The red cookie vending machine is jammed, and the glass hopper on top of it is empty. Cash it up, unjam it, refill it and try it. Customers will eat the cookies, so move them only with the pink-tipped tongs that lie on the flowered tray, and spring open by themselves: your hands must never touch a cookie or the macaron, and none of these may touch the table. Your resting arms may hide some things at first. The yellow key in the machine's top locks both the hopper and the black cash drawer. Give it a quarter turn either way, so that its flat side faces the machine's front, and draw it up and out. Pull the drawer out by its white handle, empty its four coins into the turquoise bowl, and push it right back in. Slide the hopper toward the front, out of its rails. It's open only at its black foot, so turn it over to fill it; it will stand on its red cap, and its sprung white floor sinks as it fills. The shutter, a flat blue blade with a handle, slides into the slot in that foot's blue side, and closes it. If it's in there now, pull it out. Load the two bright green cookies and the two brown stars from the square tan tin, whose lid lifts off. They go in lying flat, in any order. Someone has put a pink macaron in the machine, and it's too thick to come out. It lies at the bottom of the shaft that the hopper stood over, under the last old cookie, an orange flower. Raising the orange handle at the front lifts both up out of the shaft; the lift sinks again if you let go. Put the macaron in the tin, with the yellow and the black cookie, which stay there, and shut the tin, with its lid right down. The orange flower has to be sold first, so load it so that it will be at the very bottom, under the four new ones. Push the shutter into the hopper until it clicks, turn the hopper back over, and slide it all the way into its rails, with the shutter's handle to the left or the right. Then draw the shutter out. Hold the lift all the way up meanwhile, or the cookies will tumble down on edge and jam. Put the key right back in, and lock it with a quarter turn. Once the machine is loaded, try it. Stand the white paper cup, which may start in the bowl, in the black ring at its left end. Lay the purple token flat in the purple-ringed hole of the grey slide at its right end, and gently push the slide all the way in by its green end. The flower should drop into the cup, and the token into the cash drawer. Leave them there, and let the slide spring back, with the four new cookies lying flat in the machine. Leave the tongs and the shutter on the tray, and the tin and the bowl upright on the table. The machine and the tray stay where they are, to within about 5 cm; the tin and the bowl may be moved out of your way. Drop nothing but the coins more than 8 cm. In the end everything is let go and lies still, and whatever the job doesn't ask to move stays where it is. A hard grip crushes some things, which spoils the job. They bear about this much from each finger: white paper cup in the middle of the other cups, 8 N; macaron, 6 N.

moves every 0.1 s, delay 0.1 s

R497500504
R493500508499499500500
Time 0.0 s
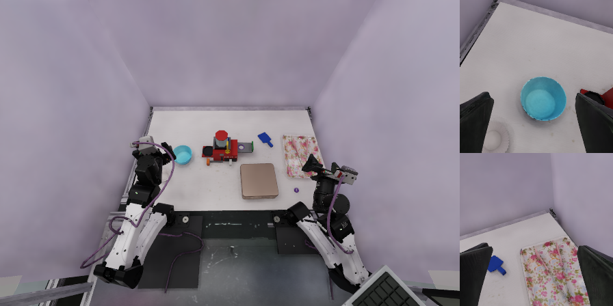C559 R593653337532479592594520472086 L423666360478514596595483524086

R484501519498497499495
R474501530498494499495
R478500526499496499500
R474499527500494500494
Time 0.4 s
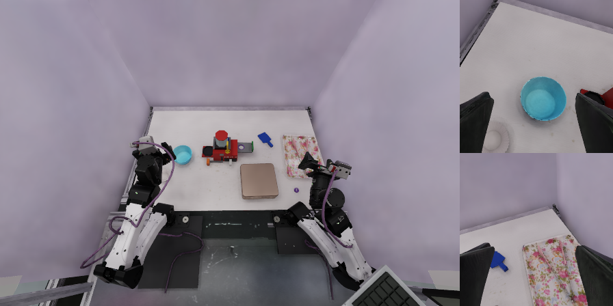C559 R588655343529484595595514474082 L423666360478514596595483524086

R471496525502493502495
R468495527503492503500
R461497530503490503494
R460496529504491505494
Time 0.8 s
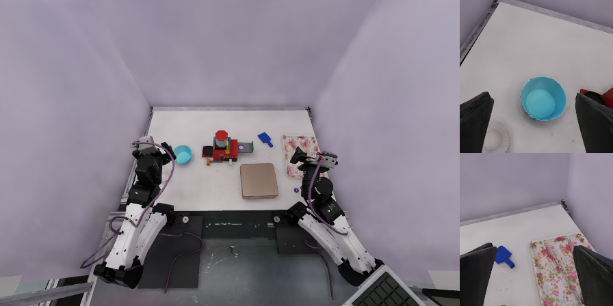C559 R580657351524488596597511477076 L423666360478514596595483524086

R461493526506490507495
R459494524506490507494
R460498522505491506494
R460499520504490505495
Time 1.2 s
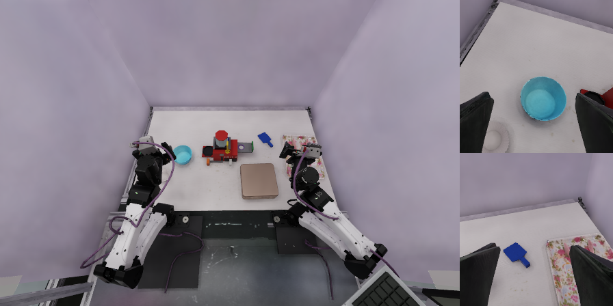C559 R569660360516489598598510485067 L423666360478514596595483524086

R458502519503490504493
R458502517503491504494
R457502515503490505500
R456503514502490504494
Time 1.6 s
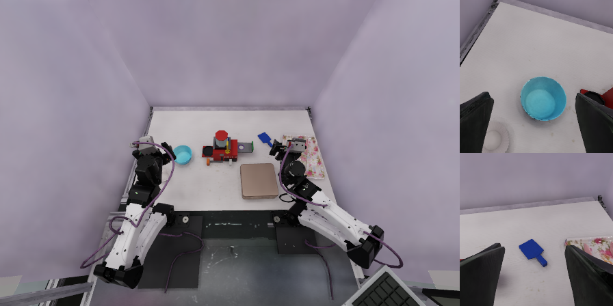C559 R557665366508493599600507493061 L423666360478514596595483524086

R457502513502491505494
R457500511502491505495
R454497510503491506494
R453492509504491507494
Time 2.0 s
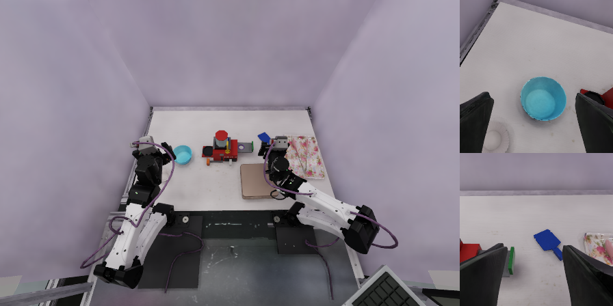C559 R545674371500500600600501500054 L423666360478514596595483524086

R453488508505491508495
R453488507504491508494
R452489506504491508494
R452488506504492508500
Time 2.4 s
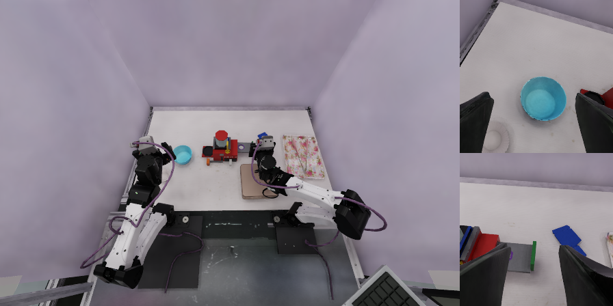C559 R532679374492503600600499508045 L423666360478514596595483524086

R451491504503492507494
R450493503503492507494
R452493502503492507500
R454494501503492507495
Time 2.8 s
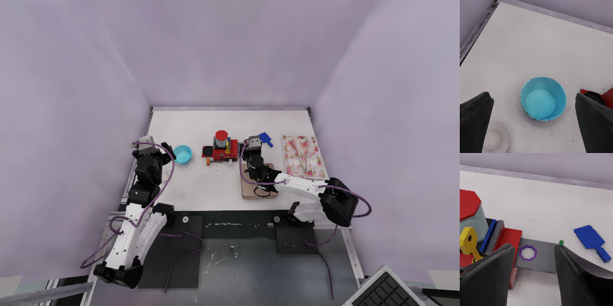C559 R519684375485506599599496515039 L423666360478514596595483524086

R458493501503493508500
R462490500503494508500
R468486500504495509500
R472485499504496509500
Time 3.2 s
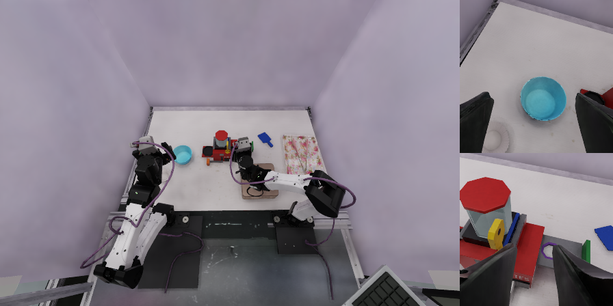C559 R510689376480508598598495521036 L423666360478514596595483524086

R476485498504496508500
R477485498503497508500
R479485498503497508500
R480484499503497508500
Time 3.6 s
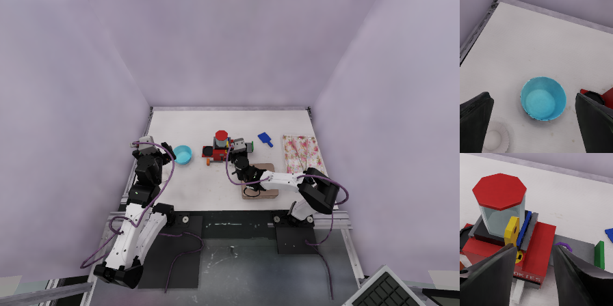C559 R506691375478509597597495523036 L423666360478514596595483524086

R483484499503498508500
R483485499503498508500
R482485498503497508500
R483485498503497508500
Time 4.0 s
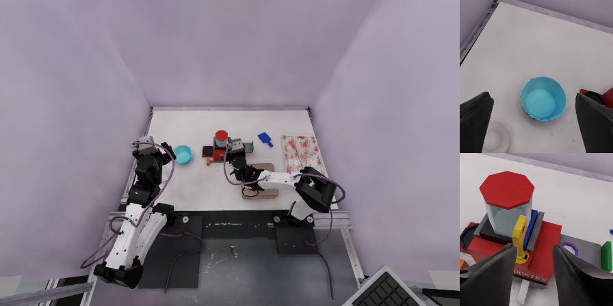C559 R504692375477509597597494524036 L423666360478514596595483524086

R485483498503498508500
R486481499504498508500
R487480499504498508500
R488480499504498508500
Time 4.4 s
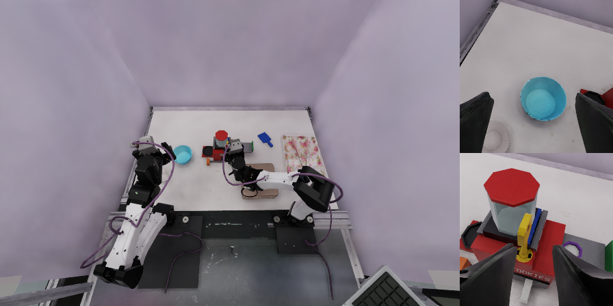C559 R503693375476509597597494524036 L423666360478514596595483524086

R489480499503498508500
R489481499503499508500
R490482499503499507500
R494487499502499505500
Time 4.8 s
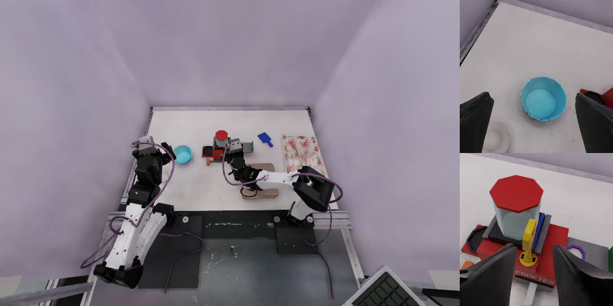C559 R500690375475507597597498526036 L423666360478514596595483524086

R498494500501500503500
hold
hold
hold
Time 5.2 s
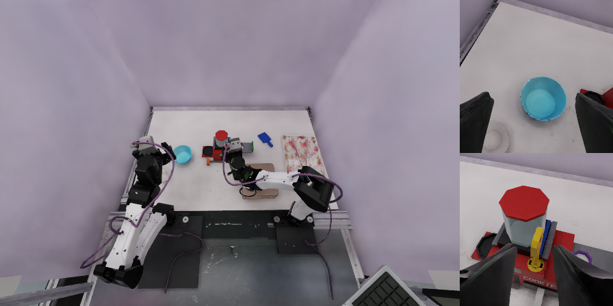C559 R499688375474505596597501526036 L423666360478514596595483524086

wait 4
R501503502501500500500
R500507504502500501500
R499517508
R500527511
R501535511499500497500
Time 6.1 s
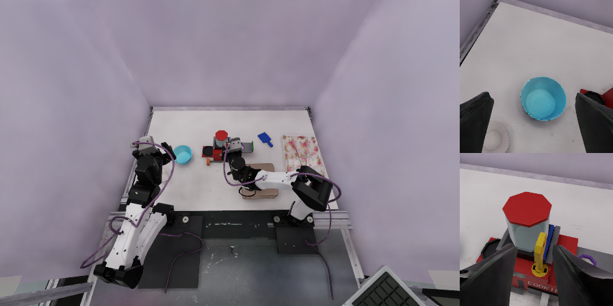C559 R497689376474502597596504526036 L423666360478514596595483524086

R504529509499500497500
R505522510499500497500
R504517511499500497500
R504517511499500496500
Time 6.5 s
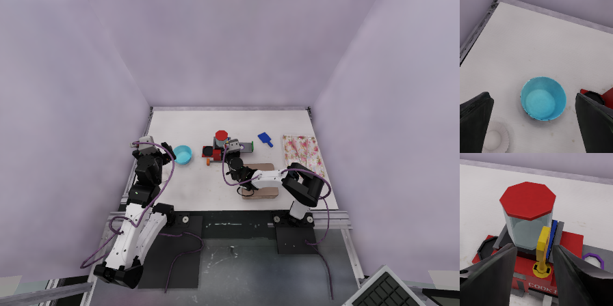C559 R497694379474502597597504526036 L423666360478514596595483524086

R503518511498500495500
R501514511499500496500
R501509509
R500507510
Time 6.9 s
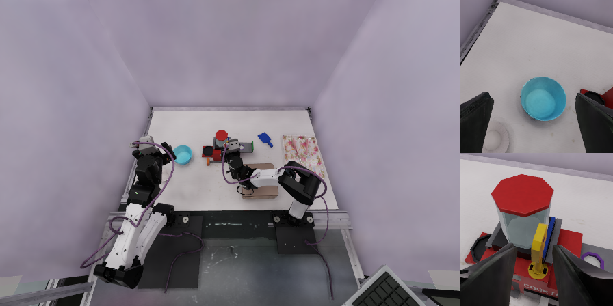C559 R497697381475504597597502525036 L423666360478514596595483524086

R501506511
R501506511
R501506509
R501505506
